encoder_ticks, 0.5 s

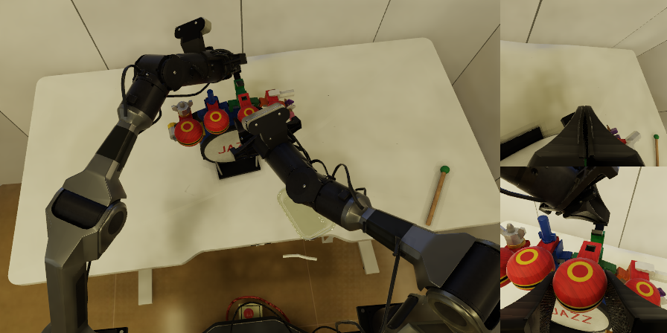R joints 41 92 -57 61 -18 -58, 396 -40 242, 86 39 -34, 43 -90 2, 45. L joints -28 127 -129 -21 47 -17, 529 -17 249, 55 -58 -61, -24 -80 55, 0. Camera -7 -15 868, 43 -3 -90, -7 -100 -1
2513,3094,1394,2737,1848,1391,45,1733,3492,576,1813,2577,1849,0

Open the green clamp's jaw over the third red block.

2479,3119,1346,2853,1921,1262,0,1733,3507,588,1821,2605,1842,0
